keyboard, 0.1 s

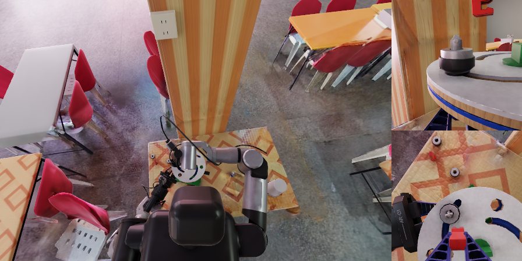R -120 981 350, -33 89 31, 71 2 70, 15. L -146 1111 352, 51 -20 84, 86 1 -51, 16. Camera 1314, -2 88 48, 100 2 0

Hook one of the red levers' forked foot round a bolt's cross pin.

R> a5 f1 w2 q1 x15 L> x16
